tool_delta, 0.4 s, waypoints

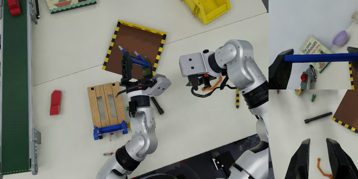R 143 737 292, -50 87 -4, -20 -6 98, 23. L 6 706 339, -9 -14 99, 62 77 16, 76. Camera 947, 0 94 34, 100 0 0

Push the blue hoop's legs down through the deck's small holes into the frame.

R499499501501501500501 L453466506500467478459
